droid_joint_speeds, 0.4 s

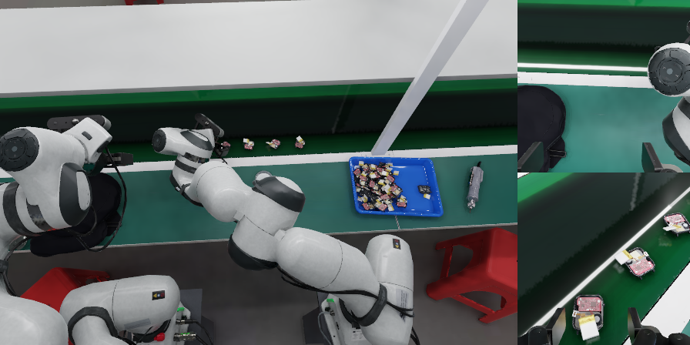R joints 73 60 -40 -79 -9 127 101, 614 106 60, 45 -48 -75, -72 -69 0, 62. L joints 4 -63 7 -160 4 124 6, 347 371 387, 46 2 -89, 4 -100 0, 90. Camera -99 6 1113, 48 -3 -88, -6 -100 1

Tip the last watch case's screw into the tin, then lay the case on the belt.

[0.07, -0.06, -0.02, -0.12, -0.02, 0.04, 0.03, 0.31, 0.00, 0.00, 0.00, 0.00, 0.00, 0.00, 0.00, 0.00]
